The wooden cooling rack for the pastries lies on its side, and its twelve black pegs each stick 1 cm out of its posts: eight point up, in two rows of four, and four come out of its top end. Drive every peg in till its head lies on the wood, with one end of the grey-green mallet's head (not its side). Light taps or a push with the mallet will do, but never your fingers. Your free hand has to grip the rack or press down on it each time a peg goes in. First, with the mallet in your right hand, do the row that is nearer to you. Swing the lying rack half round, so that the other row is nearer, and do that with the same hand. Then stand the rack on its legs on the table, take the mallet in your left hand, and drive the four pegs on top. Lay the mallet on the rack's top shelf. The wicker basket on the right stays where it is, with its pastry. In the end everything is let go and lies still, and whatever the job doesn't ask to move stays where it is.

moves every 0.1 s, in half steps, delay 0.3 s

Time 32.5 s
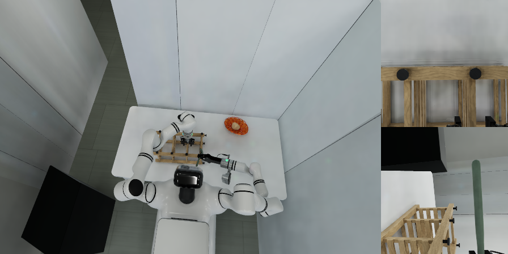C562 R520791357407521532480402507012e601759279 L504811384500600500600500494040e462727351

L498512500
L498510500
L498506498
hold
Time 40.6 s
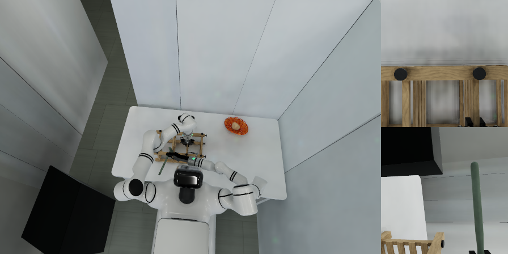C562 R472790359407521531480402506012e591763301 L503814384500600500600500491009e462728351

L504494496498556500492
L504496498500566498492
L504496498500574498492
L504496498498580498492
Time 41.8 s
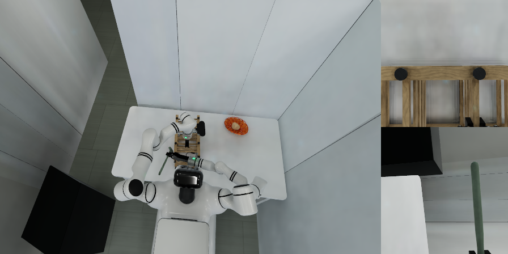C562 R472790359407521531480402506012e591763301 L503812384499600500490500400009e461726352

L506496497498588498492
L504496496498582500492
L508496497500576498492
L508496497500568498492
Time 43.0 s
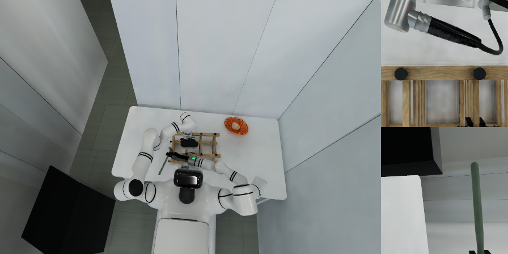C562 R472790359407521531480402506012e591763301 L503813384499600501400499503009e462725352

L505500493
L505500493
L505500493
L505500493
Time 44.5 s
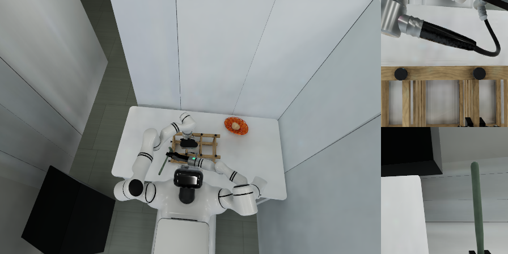C562 R472791359407521531480402506012e590764300 L503814384500600500400500506009e462726352

R500524498
R500510498
R530472497
R560438496
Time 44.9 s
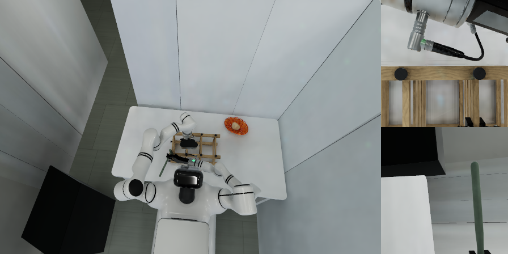C562 R472800359407519531482402507012e583768294 L503814384500600500400500506009e462726352

R578462498
R578502496503500494490
R574512495
R562518496
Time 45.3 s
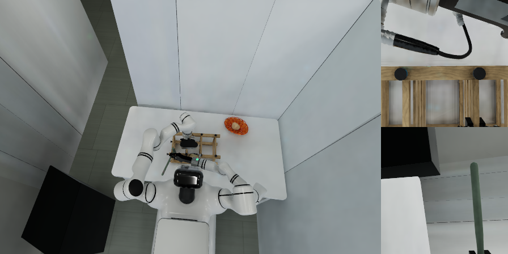C562 R479793359407518531484402508012e590766293 L503814384500600500400500506009e462726352

R554528497
R534538497
R516544496
R502526498
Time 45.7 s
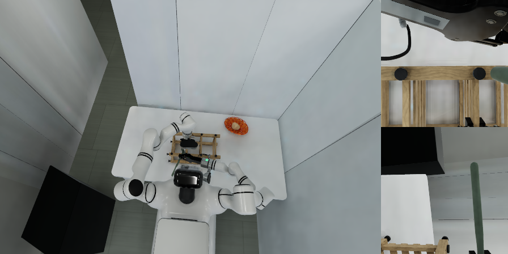C562 R492795358407520531482402507012e595763289 L503814384500600500400500506009e462726352

R500510498
R528470497
R558436496
R576460499
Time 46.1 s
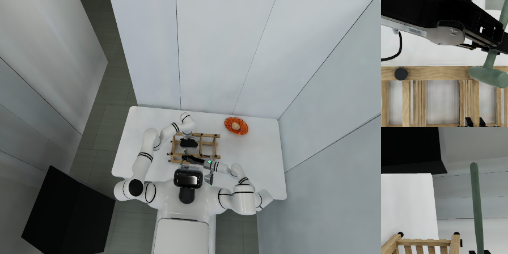C562 R496801358407519531482402507012e594764287 L503814384500600500400500506009e462726352

R578498496e520484478
R574510493e510492481
R562518494
R552528495
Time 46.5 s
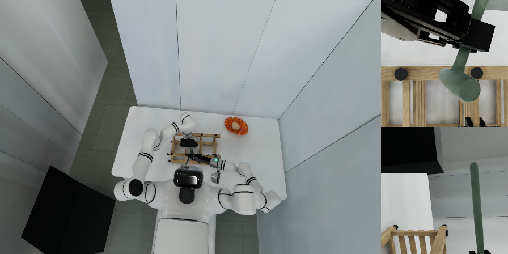C562 R506792357407519531482402507012e601759284 L503814384500600500400500506009e462726352

R532536497
R514542499
R500524500
R498510500
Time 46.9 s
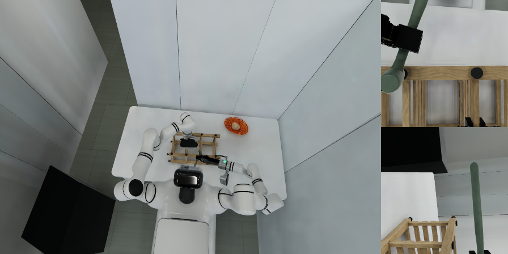C562 R518797356407520531481402507012e602758282 L503814384500600500400500506009e462726352

R528472499
R558436498
R578454498
R578494494
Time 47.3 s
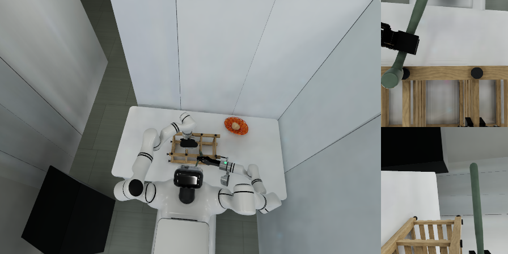C562 R520800356407519531482402508012e601759283 L503814384500600500400500506009e462726352

R572510493
R558514498e499500514
R550524499e494508523
R526534497
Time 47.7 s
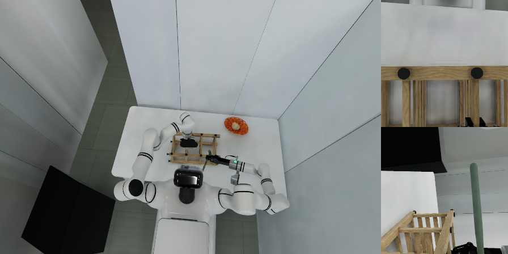C562 R534794355407520531482402508012e607754282 L503814384500600500400500506009e462726352

R510540497
R500526498
R498512498
R489480493
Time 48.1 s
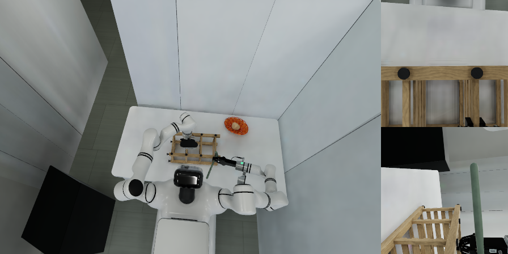C562 R543799355407520532482402507012e606754285 L503814384500600500400500506009e462726352

R481456488
R484450481503498508490
R486456481508498517490
R482454482508496523490
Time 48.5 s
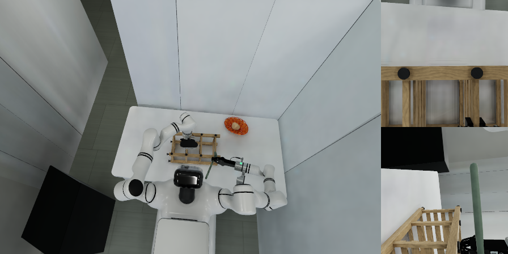C562 R541797354407519531482402508012e605755285 L503814384500600500400500506009e462726352

R478450482508496523490
R487470489505498514490
R496490496
hold
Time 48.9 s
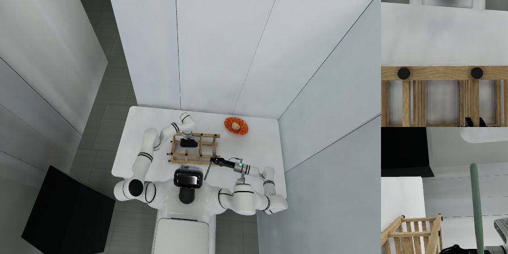C562 R537788350405507529494400503012e605755281 L503814384500600500400500506009e462726352

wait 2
L502496498500506500492
L502490498500512500492
L500488500500526500492
L497488508502534502492
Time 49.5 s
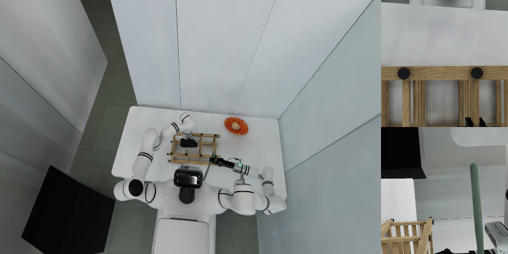C562 R536785349404502529498400501012e604756281 L503814384500600500400500506009e462726352

L497492510504550502492
L497494508504564502492
L497496508502578500492
L497496508502590500492
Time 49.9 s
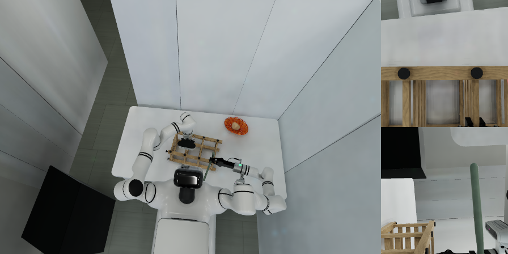C562 R536785349404502529498400501012e604756281 L504812382500600499404500529009e462725352

L497496510502592500492
L499496508502594500492
L497496508502594500492
L497496508502598502492
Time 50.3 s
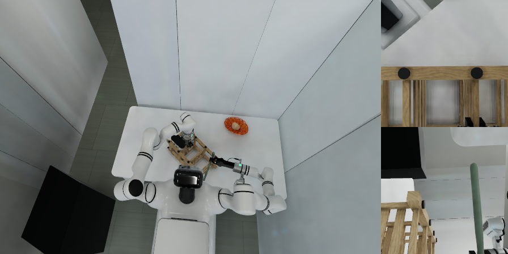C562 R536785349404502529498400501012e604756281 L504812382500600499440501580009e462724352

L497496508504594502492
L499496508504590500492e496504500
L497498506502580500492
L491500507502570502492
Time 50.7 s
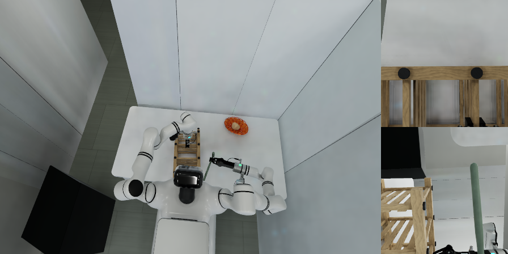C562 R536785349404502529498400501012e604756281 L504812383500600499509501600009e462724352

L488488505504540498492
L483474508509510493492
L465452511517502484492
L451438515522504478492
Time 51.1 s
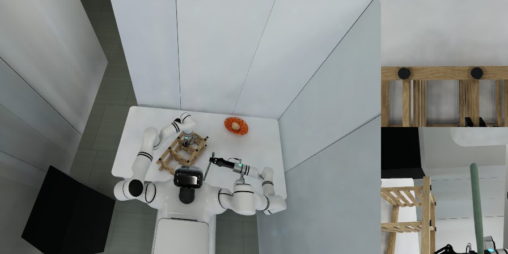C562 R536785349404502529498400501012e604756281 L504812383501600500561499579009e459724352

L440434522526504473492
L440436522526504473492
L444440520525504471492
L447444517527504471492e375520438
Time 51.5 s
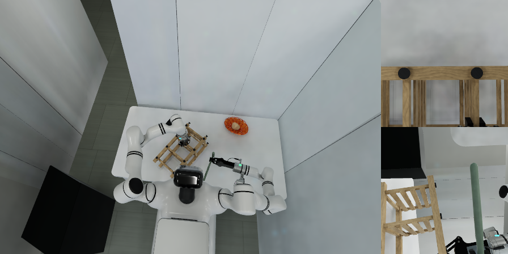C562 R536785349404502529498400501012e604756281 L500801382516598510565482574009e439724353

L451452515527502471492e388528425
L455458512525502471492
L461464512525504469492
L465468511525504469492
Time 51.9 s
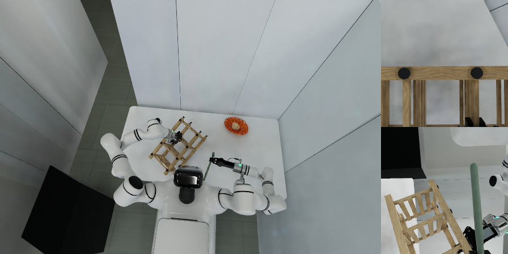C562 R536785349404502529498400501012e604756281 L492789383537589525562456564009e413726343

L471476509525504469492
L477480508525504469492
L483486508523502468492
L489492507521502468492
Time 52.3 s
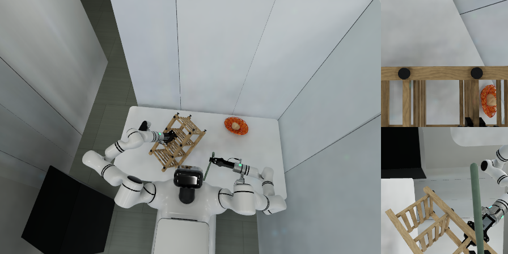C562 R536785349404502529498400501012e604756281 L486782384557573537554433551009e397733324

L493500509521502468492
L499504508523504466492
L505510508521504464492
L511514505519504464492
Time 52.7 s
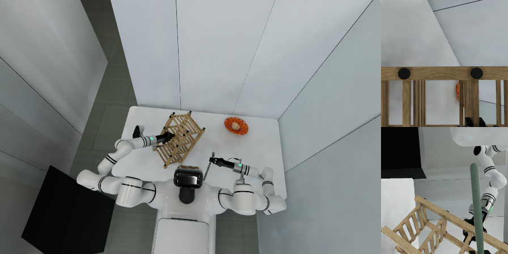C562 R536785349404502529498400501012e604756281 L483780385573553544541415534009e394743305

L512506501510502477492
L514504501506500481492
L512508503513504485492
L511514505510504483492
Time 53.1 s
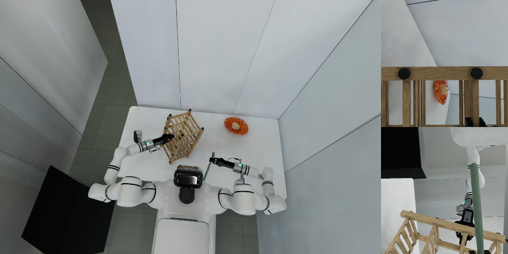C562 R536785349404502529498400501012e604756281 L483784386583529547523404518009e403757295

L514506501510506483492
L512500501505504487492
L512500499503502492492
L510504499505502493492
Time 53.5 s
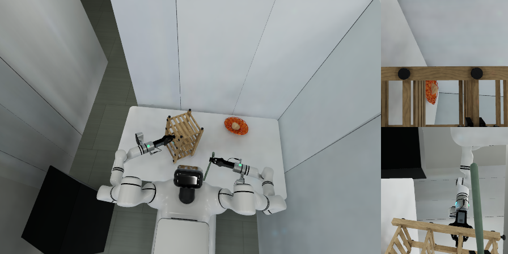C562 R536785349404502529498400501012e604756281 L485787387587517547514401510009e411763295

L508506501505504491492
L508504501505504491492
L510504501505502493492
L510504499505504493492
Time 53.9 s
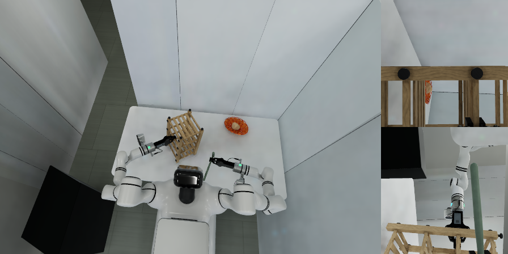C562 R536785349404502529498400501012e604756281 L486788387588510547508401506009e415765297

L508504499503504494492
L508502499
L508504497502502498492
L506508497
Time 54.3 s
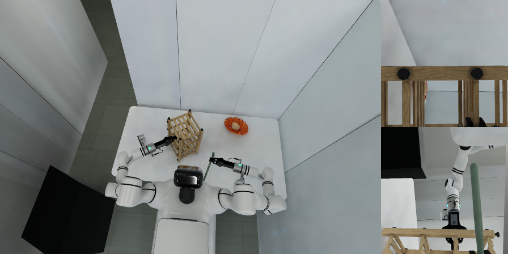C562 R536785349404502529498400501012e604756281 L487790388589504546503400503009e418766300

L504508498502502498492
L504510498
L506512497502502498492
L506512497
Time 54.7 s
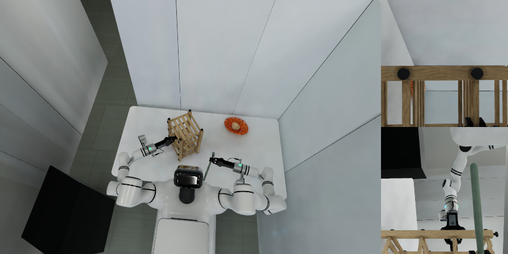C562 R536785349404502529498400501012e604756281 L487791388589502546501400501009e419767302

L506510497
L504512498
L504512498
L504510498
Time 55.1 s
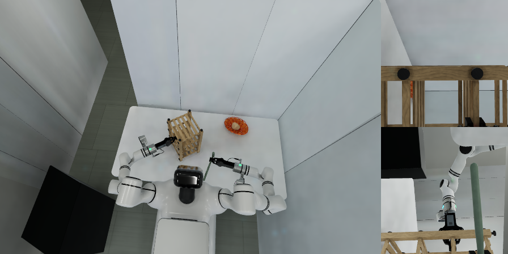C562 R536785349404502529498400501012e604756281 L487792388589499546499400500009e421767304

L504510496
L502510496
L502510496
L504510496
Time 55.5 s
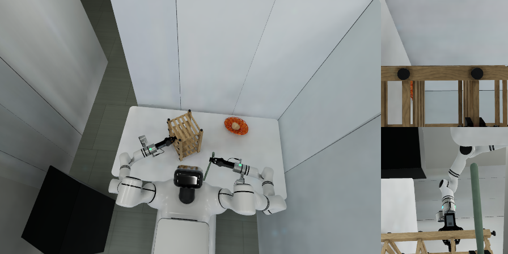C562 R536785349404502529498400501012e604756281 L487792388589498545499400499009e421767305

L502508496
L502508496
R496500502 L502510496498502502538
R490500503 L502510496498502502538
R482500506 L493502495500502502530
R474502505 L485496493500500500511
R472502505 L477498490
R472502505 L473500487
R473502507 L471500489
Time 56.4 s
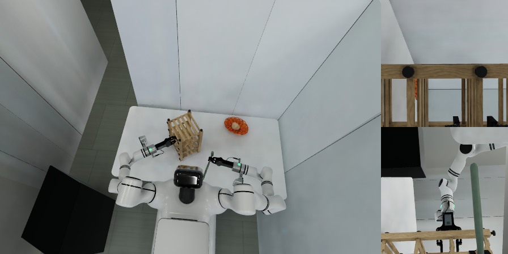C562 R534785350404502529498400501012e603757281 L487794387590500544500400500045e420767305

R473502507 L471500489
R470490505 L480484480501506506500
R466476505500498502490 L489470469503514514500
R458462506503498506490 L490456459506516518500
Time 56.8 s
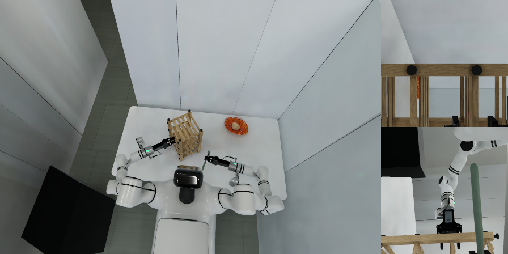C562 R528785352404502529498400501012e602758281 L483793385590500544500400501046e418766303

R450456505503500506490 L487450451502516518500
R440448504503500508490 L493440444502516516500
R438444506503498508490 L496436442504516518500
R432438507503498508490 L504432443504516518500
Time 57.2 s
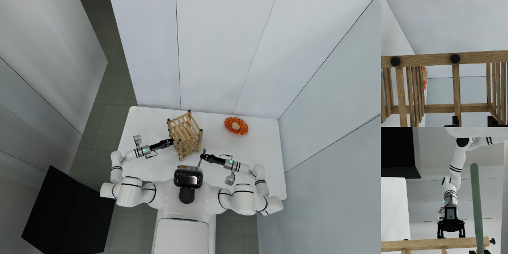C562 R521779353404500528500400500012e601759280 L481785378593507535508400498046e411763299

R431436509505498508490e475518507 L511430447504516518500
R433438511505498508490e471520515 L521430452504516518500
R437436516505500508490 L528430455504516518500
R442440520503500508490 L533434463506518516500e473466535
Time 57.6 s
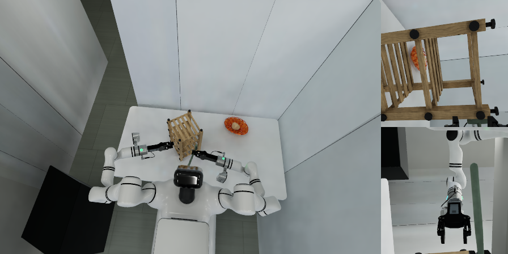C562 R508767354404494527506400499012e598761281 L483771366596517524519402495046e402756294

R446444519503498508490 L535436466506518516500e479466550
R454452521505498506490 L520448480503512510500
R458456520505498506490 L505456493504504504500
R468466517 L498470500
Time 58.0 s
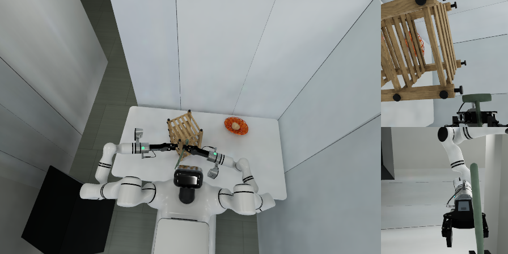C562 R496754358404488527512401497012e594764285 L489756357595527513529405491046e395748297

R473474513 L500476500
R486488505 L498486502
R494496501 L500494500
hold
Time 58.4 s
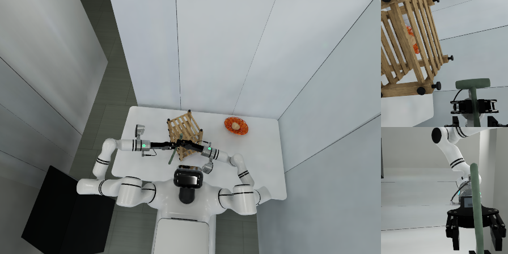C562 R488747362405484526515401495012e592765292 L491749355595530510531406489046e393744301

hold
L502498498500502500460
L504496498500502500460
L502498500500500500467
